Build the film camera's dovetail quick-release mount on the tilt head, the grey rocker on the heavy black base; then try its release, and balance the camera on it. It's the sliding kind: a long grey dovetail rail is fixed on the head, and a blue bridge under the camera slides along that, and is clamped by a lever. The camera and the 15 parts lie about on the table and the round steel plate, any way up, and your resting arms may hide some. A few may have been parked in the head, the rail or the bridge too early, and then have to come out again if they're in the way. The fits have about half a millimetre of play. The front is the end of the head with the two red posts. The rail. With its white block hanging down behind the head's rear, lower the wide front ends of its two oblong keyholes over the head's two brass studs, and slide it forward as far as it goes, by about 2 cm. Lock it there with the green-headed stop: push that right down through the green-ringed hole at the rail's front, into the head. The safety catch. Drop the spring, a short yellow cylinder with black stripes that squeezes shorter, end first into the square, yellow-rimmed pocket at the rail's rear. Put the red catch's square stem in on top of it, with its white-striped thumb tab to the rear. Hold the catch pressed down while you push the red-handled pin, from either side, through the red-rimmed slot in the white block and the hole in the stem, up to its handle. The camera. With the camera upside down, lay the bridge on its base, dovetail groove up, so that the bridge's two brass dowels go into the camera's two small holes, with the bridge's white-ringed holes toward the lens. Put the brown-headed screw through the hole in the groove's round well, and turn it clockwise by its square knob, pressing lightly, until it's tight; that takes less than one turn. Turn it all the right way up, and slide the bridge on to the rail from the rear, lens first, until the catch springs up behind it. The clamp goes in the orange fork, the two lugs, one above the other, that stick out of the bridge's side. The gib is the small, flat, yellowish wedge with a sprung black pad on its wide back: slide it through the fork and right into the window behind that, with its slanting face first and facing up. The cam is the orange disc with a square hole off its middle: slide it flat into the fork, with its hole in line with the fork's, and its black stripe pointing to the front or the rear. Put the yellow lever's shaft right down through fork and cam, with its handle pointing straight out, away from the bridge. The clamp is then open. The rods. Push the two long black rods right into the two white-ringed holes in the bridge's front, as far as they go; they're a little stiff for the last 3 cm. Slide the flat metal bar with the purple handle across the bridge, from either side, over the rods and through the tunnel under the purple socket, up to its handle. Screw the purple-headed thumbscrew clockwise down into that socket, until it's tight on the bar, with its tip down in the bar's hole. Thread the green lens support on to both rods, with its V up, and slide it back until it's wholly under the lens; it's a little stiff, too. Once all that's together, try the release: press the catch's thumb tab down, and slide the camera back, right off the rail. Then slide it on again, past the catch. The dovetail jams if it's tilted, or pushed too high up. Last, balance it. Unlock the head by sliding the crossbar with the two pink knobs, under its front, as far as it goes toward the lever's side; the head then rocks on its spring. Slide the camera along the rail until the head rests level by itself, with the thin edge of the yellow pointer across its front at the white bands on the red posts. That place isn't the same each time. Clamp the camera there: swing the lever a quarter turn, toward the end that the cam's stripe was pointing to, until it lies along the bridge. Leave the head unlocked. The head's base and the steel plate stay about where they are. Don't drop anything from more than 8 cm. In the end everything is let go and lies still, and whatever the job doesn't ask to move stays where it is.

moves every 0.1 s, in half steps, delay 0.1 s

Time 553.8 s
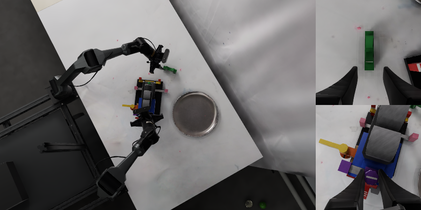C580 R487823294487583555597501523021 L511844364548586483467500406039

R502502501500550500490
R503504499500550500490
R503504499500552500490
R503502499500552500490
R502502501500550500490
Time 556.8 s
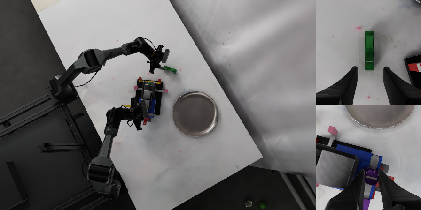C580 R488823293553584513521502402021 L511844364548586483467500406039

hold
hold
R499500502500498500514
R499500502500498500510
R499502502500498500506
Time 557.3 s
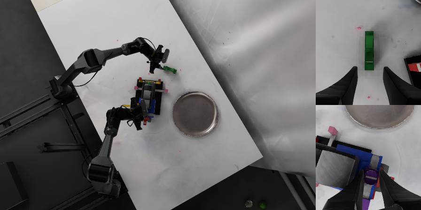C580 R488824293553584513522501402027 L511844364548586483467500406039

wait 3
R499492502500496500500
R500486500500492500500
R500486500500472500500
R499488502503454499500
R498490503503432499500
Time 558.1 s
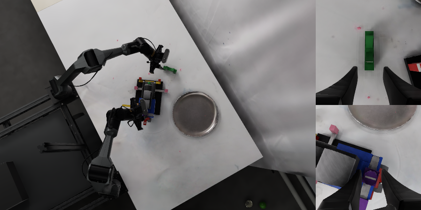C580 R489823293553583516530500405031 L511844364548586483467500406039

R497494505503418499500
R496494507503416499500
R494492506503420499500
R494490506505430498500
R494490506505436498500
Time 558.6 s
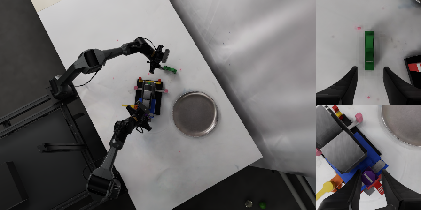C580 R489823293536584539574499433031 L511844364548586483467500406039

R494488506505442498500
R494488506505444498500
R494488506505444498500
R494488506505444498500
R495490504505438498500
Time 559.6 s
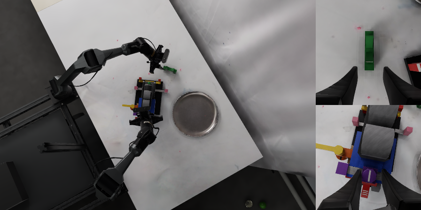C580 R488823293489584553598500520031 L511844364548586483467500406039

R492496502503460502500
R495494502503480502500
R494492503503494504500
R497492505
R498492503
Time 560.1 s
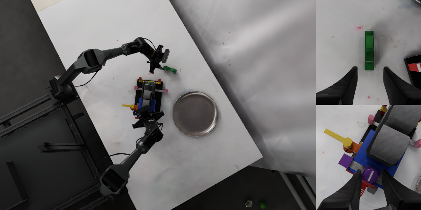C580 R487823293478584549591499542031 L511844364548586483467500406039

R498492503
R498492503
R498492503
R498494503
R498494503
R498494503
R499494502
R499494502
R499496502
R499496502
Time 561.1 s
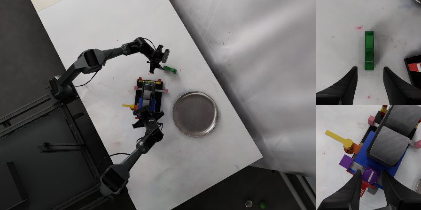C580 R487823293477584549591500542031 L511844364548586483467500406039

R499496502
R499496502
R499496502
R499496502
hold
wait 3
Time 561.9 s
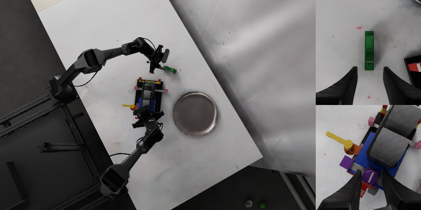C580 R487823294476583550591501542031 L511844364548586483467500406039

R500502500
R501506498
R501506498
R501506498
R498506499
R498506499
R499506497
R498506499
R498506499
R498504499
R498506499
R498506499
R498506499
R498504499
R498506499
R498504499
R498504499
hold
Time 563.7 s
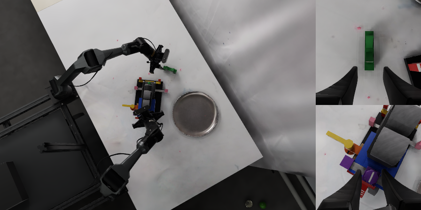C580 R487823294476583550590501543031 L511844364548586483467500406040

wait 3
R501504498
R501506498498502499500
R501504498
hold
hold
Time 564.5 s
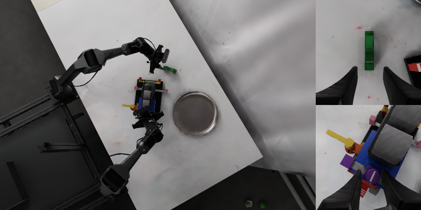C580 R487824293476583550591501542031 L511844364548586483467500406040

hold
R503500499499500497477
R503500499499500497477
R501500498498500499488
R501500498500500500488
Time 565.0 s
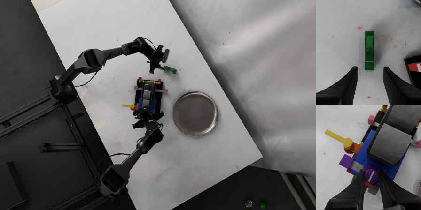C580 R487824293476583550591501542021 L511844364548586483467500406040

R501500498500500500488
R500500500500508500490
R497500501500514500490
R500502500500526500490
R500504500500536500490
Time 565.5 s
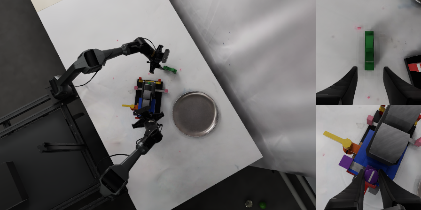C580 R487824293479583551593501537021 L511844364548586483467500406040

R500504500500542500490
R502504501498546499490
R502504501498548499490
R502504501500548500490
R504504500500550500490
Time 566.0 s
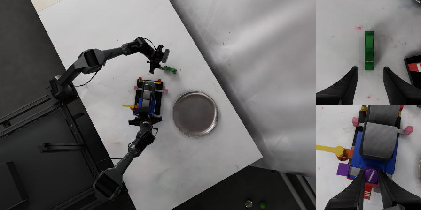C580 R487824293495584555600500509021 L511844364548586483467500406040

R500500500500500500490
R500500500500500500490
hold
hold
hold
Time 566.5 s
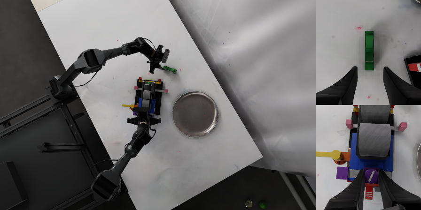C580 R487824293500583555600500500021 L511844364548586483467500406040

hold
R498500499498504499490
R500502500500508500490
R500502500500516500490
R502504501500524500490
R500500500500500500490
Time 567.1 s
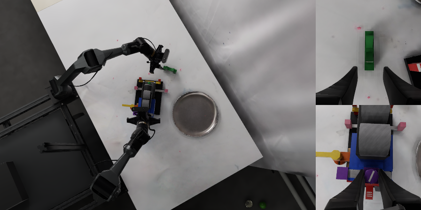C580 R487824293503584555600498497021 L511844364548586483467500406040

R500500500500500500490
hold
hold
hold
R500500500500500500514 L507516499
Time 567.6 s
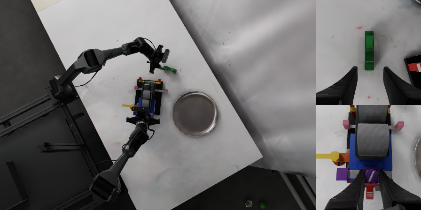C580 R487824293505584555600497495021 L511844364548586483467500406040

R500500500500500500512 L514534499
R500500500500500500508 L524546495
L529550489
R502488485 L524530490
R501476469 L515512490
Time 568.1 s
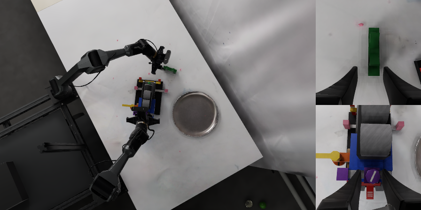C580 R487824293505584555600497496032 L514852365547587484468500405040

R499488452497500494468 L508500493
R502504439495502488468 L507496495
R498528446494502490481 L505496496
R497540448490500492481 L505496496
R498552453487500495490 L505498496
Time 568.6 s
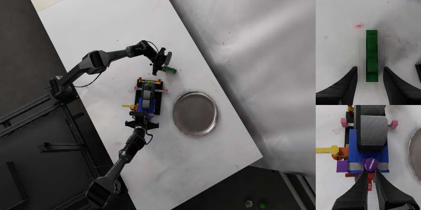C580 R486823287510583555600492494005 L515853364547587484467500406040

R504532477494502494500 L505498496
R508516493502502492500 L503498495
R500500500500500500500 L500500500
R500500500
hold
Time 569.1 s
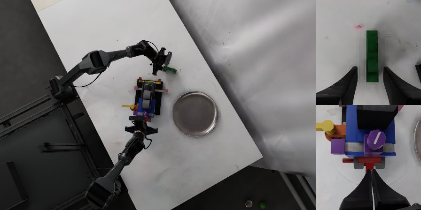C580 R486830281511586550599490495000 L515853364547587484467500406040

hold
R501496503
R501496503 L499500497
R501496503 L498502495
R501496503 L498500495499498502467
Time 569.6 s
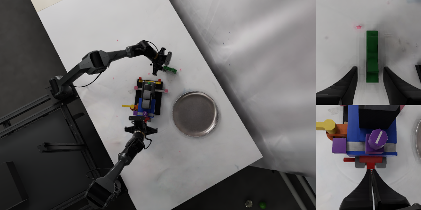C580 R485830281511586550599491495000 L515853364547586484467500406040

R501496503 L500498496500500500467
R501498503 L500496496500500500482
L500496496500500500490
L500494496500500500490
L500494496500500500490
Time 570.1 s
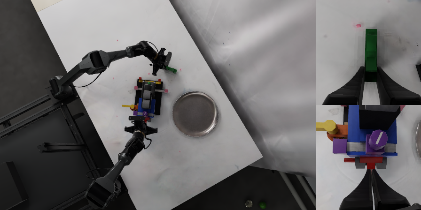C580 R485830282510586550599491495000 L515853364547587484467500405018

L501496494
L500496496
L500494496
L501496494
L500496496
L500496496
L500496496
L501496494
L500494496
L502496497
L500496496
L500496496
L502496497
L502496497
L502496497
L502496497
L502496497
L502496497
L502496497
L501496498
L500496500
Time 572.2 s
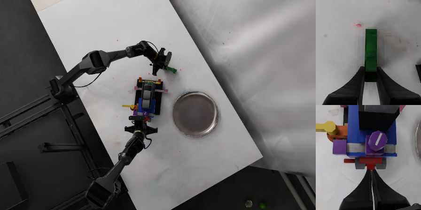C580 R485830282510586550599491495000 L515853364547587484468499405018

L500496500
L500496500
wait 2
L500496500502500501514
L500496500502500501510
L500496500500500500506
hold
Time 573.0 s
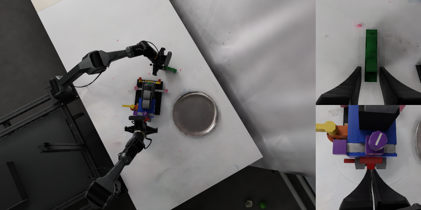C580 R485830282510586550599491495000 L515853364547587484468500405027

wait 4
L501498498503502499500
L503494499
L503494499
hold
L499500502502502501480
L499500502502502501480
